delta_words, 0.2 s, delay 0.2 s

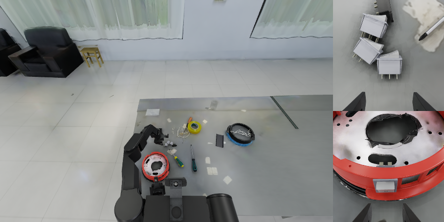R -97 1088 310, -12 64 76, 99 1 15, 31. L -66 1102 662, 40 92 -3, -13 2 -99, 47. Camera 1158, -2 72 69, 100 2 0

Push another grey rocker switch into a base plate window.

R up 10 near 1 tipaway 1 ccw 1 tipleft 1 L up 2 away 1 tipaway 0 open 1
